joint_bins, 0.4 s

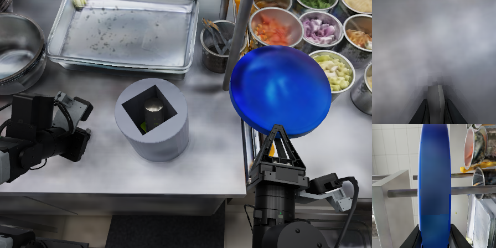R joints 63 41 13 31 65 89, 232 -165 240, 100 -4 2, 3 3 -100, 24. L joints -3 76 25 -9 7 12, 279 244 18, 50 -15 -85, -30 -96 -1, 15. Camera 44 -37 667, 41 4 -91, 11 -99 0

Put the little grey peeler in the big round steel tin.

128 128 128 128 128 128 34 121 92 174 39 123 123 25
